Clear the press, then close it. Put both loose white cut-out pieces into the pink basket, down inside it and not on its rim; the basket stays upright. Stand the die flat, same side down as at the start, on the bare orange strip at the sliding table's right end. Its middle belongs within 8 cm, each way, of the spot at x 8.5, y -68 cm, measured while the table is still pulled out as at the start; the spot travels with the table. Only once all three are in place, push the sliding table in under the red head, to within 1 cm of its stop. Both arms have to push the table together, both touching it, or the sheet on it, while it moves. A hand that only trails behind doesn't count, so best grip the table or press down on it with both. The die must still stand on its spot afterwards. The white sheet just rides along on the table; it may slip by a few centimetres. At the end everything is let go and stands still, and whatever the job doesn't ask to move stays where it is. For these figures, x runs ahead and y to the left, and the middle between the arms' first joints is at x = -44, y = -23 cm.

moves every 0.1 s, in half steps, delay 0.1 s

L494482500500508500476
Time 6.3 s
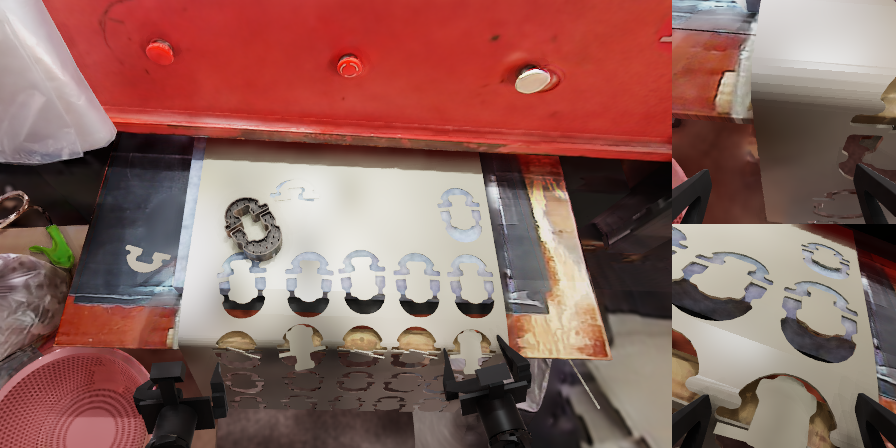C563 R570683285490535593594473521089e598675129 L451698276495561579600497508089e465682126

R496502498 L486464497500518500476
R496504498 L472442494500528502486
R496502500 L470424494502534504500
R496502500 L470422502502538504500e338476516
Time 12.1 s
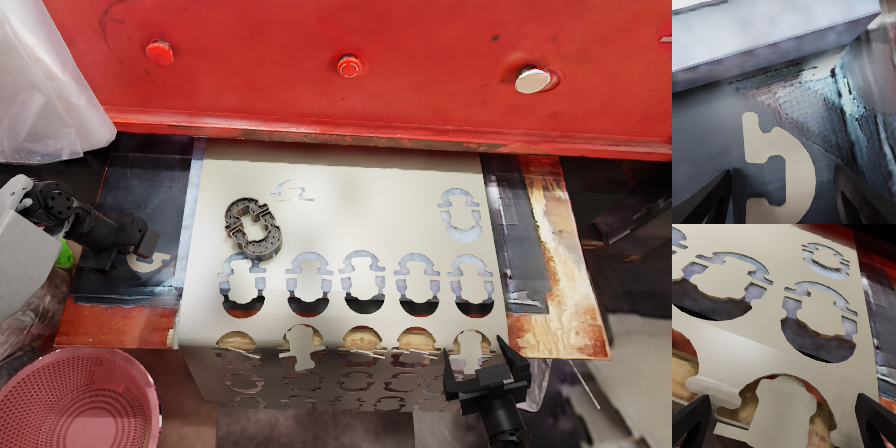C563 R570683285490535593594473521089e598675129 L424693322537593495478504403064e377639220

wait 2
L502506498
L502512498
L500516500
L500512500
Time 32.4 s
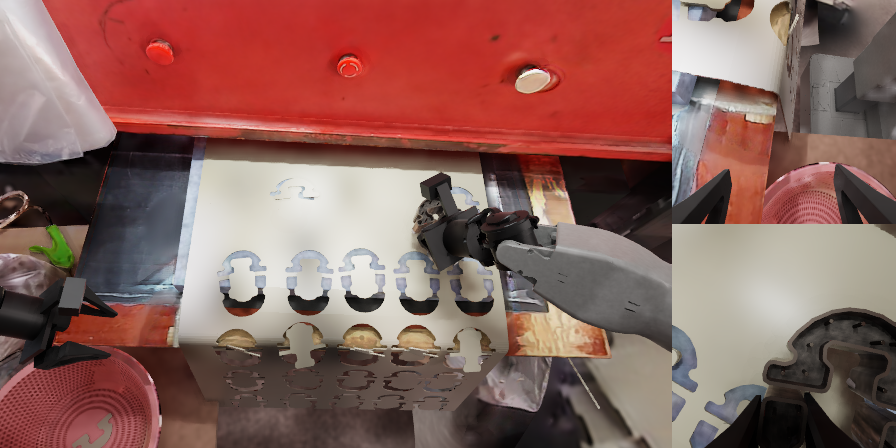C563 R551670329474587543585501552026e658609251 L426671285568573495512483402064e360608186

R579506496498508498490e534504444 L561486565506502504500
R577510496498508498490 L557488564506502504500
R571510493498508500490 L556486562506502504500e537586563
R571506495498508500490 L556486562506502506500e539578567
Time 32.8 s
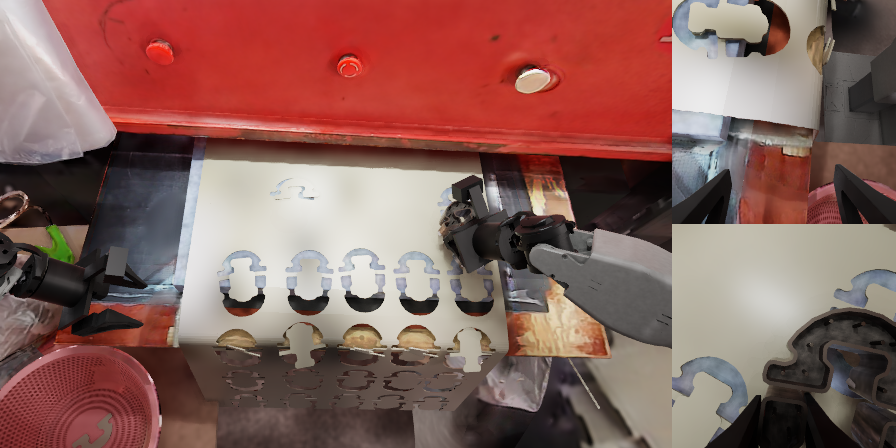C563 R564670329476587543588501548026e664609242 L436671296564577497512486402064e364624196

R573504495498508500490 L560488563504502504500
R573504495498508498490 L560490561504502504500
R574506498498508498490 L555482564506502504500
R572506497498508500490 L552482562504502506500
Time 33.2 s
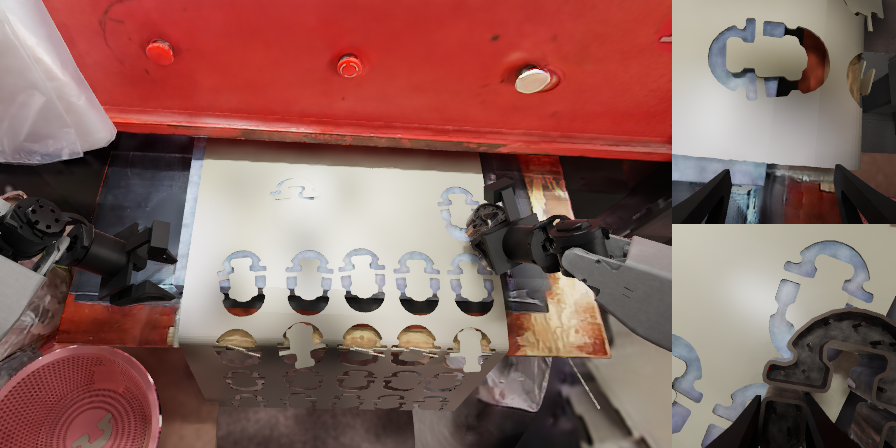C563 R577670328478587544590501544026e669606233 L446671307560580498511488401064e372637209

R573506495498508500490 L551480564504500506500
R577506496500510498490 L553482564506500506500
R577506496500510498490 L556484560506502506500
R575508496498508500490 L554484560504502506500
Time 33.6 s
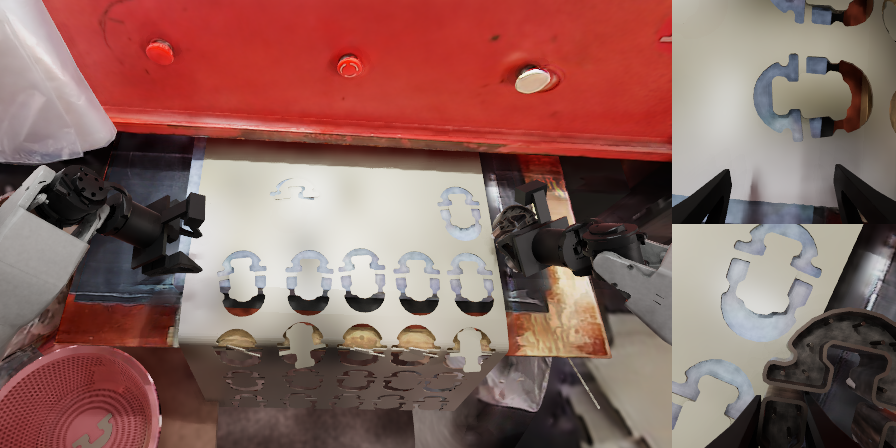C563 R589670328479587546591500540026e672604224 L455670319555583500512491401064e379641222

R574508498498508500490 L554482562504502506500
R575508496498510498490 L553482564504502506500e539488573
R575510496498510498490 L554482562504502506500e537482571
R571518493498508500490 L549480564505500508500
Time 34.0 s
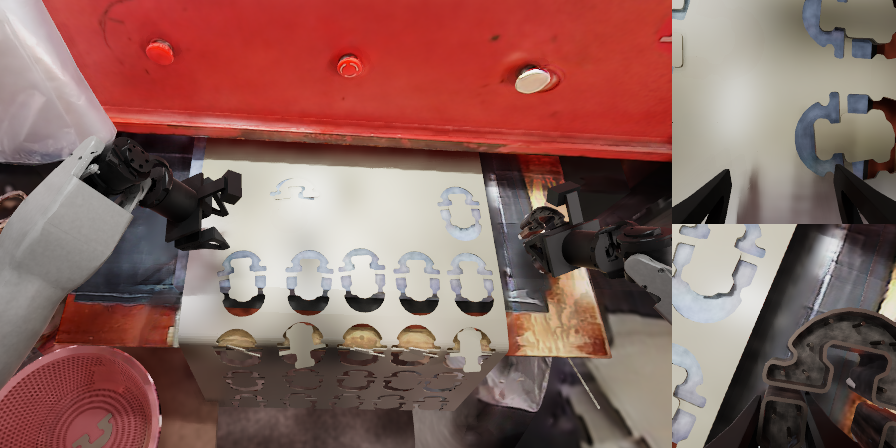C563 R602670328482586547593500536026e675603217 L465670329550586499511492401064e388642236

R573524493498510500490 L549476568508500507500
R567538495498512500490 L553480564506500506500
R559546494498512500490 L554488560504502506500
R542558495498510500490 L556488560503502508500
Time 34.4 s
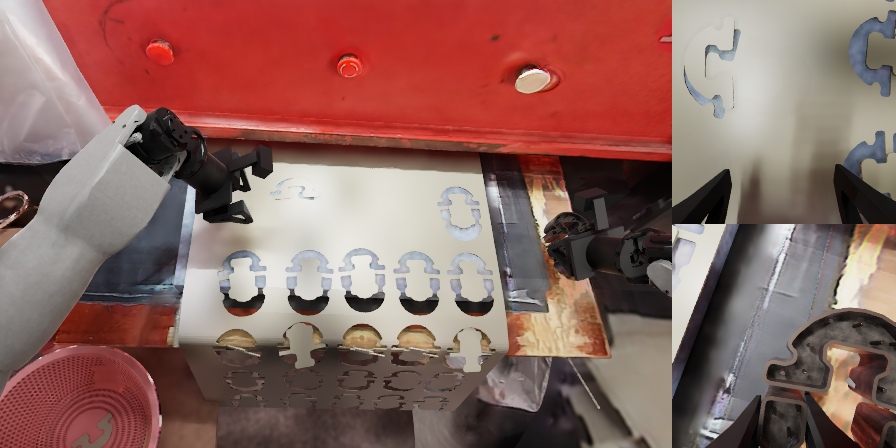C563 R614674328485586548595500530026e676602211 L474669341546589502512497401064e396640248

R531566494498508500490 L554484558503502508500e549470564
R514546495 L535482539e527472542
R504540494 L529480536
R502536500498502502490 L521484540504498502500
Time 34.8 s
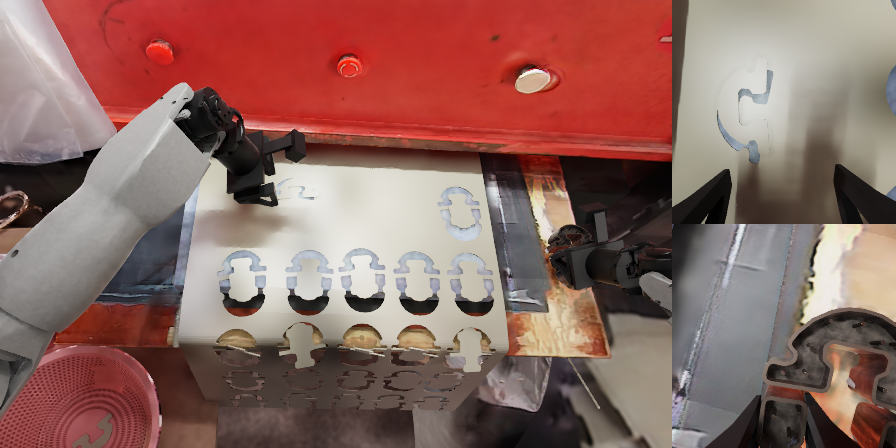C563 R619683327487587548597500526026e676603211 L483668350541591502510498401064e405637258

R500540500 L523496538502498506500
R502536496 L526494522
R502524496 L521496514
R502514500 L509506513502500502500e505490508
